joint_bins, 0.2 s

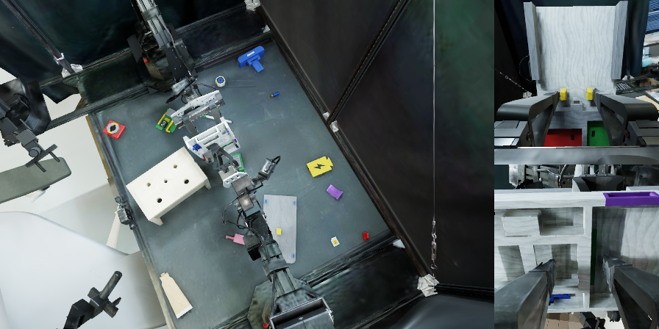R joints -7 -5 48 -9 -48 87, 18 3 256, -1 100 6, 17 6 -98, 37. L joints 6 -6 57 9 -57 5, 22 34 241, -3 -99 11, -99 1 -17, 42. Camera -40 -298 1037, 13 27 -95, 90 -44 0

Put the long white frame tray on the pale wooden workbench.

128 128 129 128 127 128 156 128 129 128 128 127 128 0
